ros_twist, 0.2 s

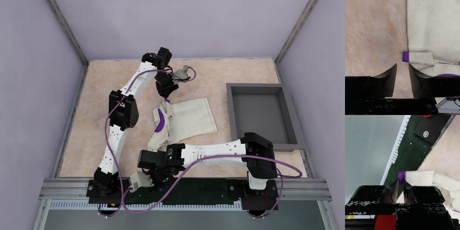R -7 74 89, -30 34 -89, 89 43 -14, 11. L 450 70 77, 5 -37 -93, -98 -19 2, 34. Camera -173 7 947, 50 3 -87, 1 -100 -3

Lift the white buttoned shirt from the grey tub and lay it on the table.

right_twist: {linear: {x: 0.000, y: 0.000, z: 0.000}, angular: {x: 0.00, y: 0.00, z: 0.00}}
right_gripper: {position: 0.000}
left_twist: {linear: {x: -0.001, y: -0.001, z: -0.009}, angular: {x: -0.03, y: 0.03, z: 0.00}}
left_gripper: {position: 0.034}
